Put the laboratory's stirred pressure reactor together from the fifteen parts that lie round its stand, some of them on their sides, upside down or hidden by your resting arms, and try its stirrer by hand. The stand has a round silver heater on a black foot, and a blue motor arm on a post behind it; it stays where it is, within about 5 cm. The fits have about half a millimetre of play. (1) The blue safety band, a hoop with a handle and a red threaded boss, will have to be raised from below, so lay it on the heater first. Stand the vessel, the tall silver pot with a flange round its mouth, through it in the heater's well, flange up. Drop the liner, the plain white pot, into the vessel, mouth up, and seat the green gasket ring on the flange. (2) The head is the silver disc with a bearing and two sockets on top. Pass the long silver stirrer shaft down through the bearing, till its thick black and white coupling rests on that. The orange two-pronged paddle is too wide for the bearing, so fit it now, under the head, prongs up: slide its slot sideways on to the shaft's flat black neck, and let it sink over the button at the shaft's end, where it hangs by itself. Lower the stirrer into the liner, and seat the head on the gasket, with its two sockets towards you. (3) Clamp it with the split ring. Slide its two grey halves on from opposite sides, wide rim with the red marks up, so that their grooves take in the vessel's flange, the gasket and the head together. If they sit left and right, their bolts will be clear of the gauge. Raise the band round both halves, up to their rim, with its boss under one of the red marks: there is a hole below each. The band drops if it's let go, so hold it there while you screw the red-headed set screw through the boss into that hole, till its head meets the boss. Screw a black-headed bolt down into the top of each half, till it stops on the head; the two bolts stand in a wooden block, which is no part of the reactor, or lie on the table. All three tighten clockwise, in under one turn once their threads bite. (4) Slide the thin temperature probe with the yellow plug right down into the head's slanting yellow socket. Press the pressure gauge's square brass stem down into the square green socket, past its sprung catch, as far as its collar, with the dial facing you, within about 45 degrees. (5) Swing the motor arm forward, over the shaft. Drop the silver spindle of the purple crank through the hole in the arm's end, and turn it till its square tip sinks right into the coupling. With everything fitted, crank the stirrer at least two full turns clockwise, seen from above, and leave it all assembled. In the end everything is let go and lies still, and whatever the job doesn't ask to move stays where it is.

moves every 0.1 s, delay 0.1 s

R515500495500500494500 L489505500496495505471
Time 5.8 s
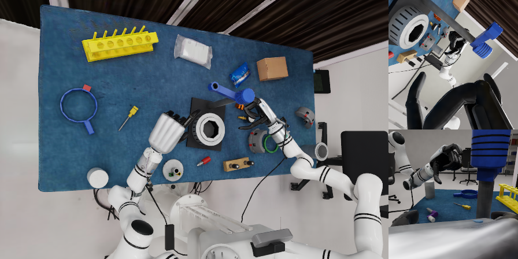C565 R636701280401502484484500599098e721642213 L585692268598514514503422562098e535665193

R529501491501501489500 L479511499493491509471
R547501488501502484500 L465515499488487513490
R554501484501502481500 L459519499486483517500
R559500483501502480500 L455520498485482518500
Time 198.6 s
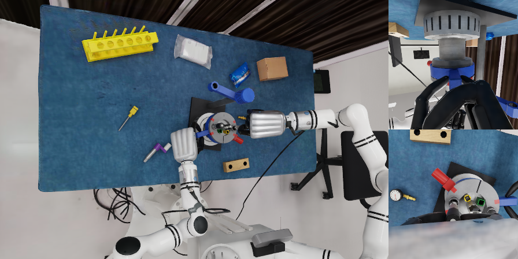C565 R632687267502599489403500477018e705618226 L603712261592522534466499594017e533668183

R499505500
R500506500
R500507500
R501506500
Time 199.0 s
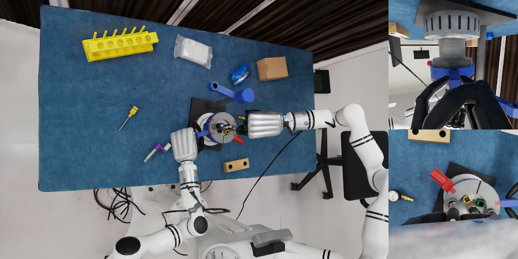C565 R632689267501599489403499477018e704619226 L603712261591522534466499594017e533668183

R500500500
R500500500500500500490
hold
hold
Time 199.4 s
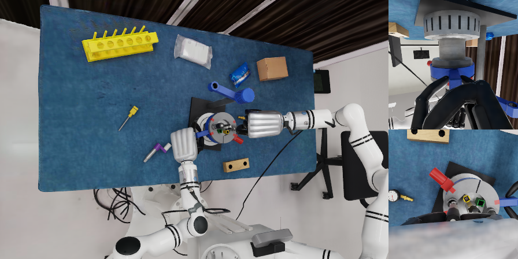C565 R632689267501599489403499477018e704619226 L603712261592522534466499594017e533668183

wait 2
R501499499
R502498498500500499490
R501501498
R501504499
R501506500
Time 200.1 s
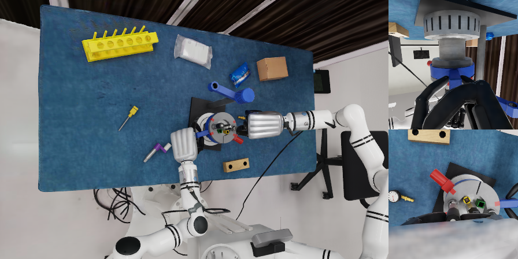C565 R632689267502599489403499477018e705619226 L603712261592522534466499594017e533668183

R501508500
R500500500
R500500500500500500490
R500500500
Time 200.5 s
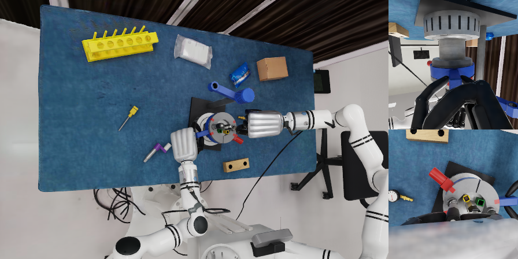C565 R632689267501599490403499477018e705619226 L603712261592522534466499594017e533668183

hold
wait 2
R501499499
R502497498501500499490
R502500498
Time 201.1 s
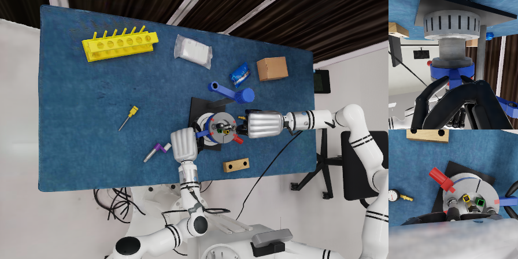C565 R632689267502600490403499477018e705619226 L603712261592522534466499594017e533668183

R501504499
R500506500
R500508499
R500500500
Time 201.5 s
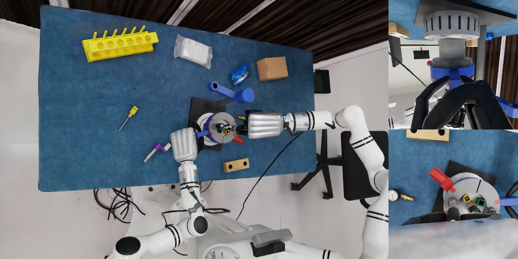C565 R632689267501600491403499477018e706619226 L603712261591522534466499594017e533668183

R500500500500500500490
R500500500
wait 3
R501500499500505500490
R501500498500510500490
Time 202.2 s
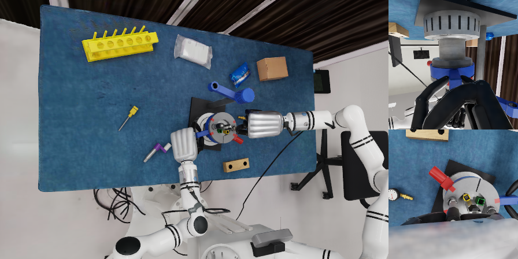C565 R632689268500600491402499480018e708618224 L603712261591522534466499594017e533668183

R501499498500515500490
R501499498500518500490
R501498498500519500490
R500498498500519500490
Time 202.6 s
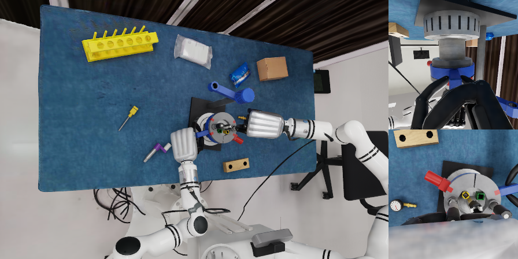C565 R632689267498600492400499504018e717614220 L603712261591522534466499594017e533668183

R500498498500519500490
R500499498500519500490
R500499499499519500490
R500499499499519500490
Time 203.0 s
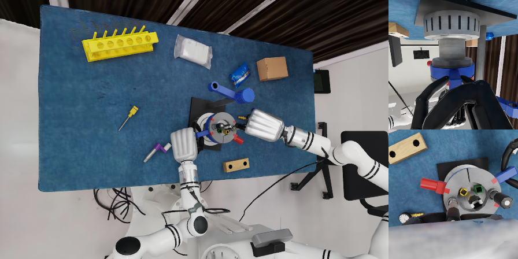C565 R632689267497600492405499531018e722613217 L603712261592522534466499594017e533668183

R500499499500519500490
R499500499500520501490
R499500499500520501490
R499501498500519500490
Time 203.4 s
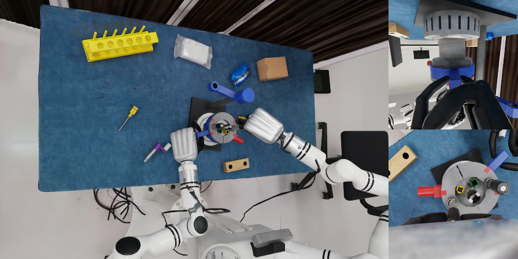C565 R632689267494600494417499556018e721617218 L603712261592522534466499594017e533668183

R499501498500519500490
R499500499499519500490
R499500499499518500490
R499500498500518500490e469519515
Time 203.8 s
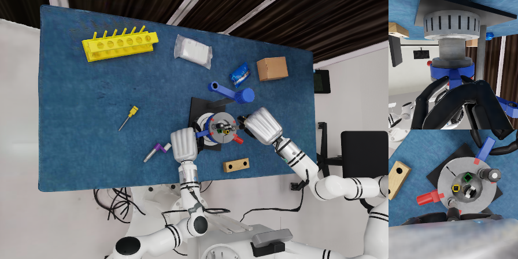C565 R632689268493600495436499577018e712624222 L603712261592522534466499594017e533668183

R499501498500519500490e464521514
R498501498499519500490
R498502498499519500490
R498502498500519500490
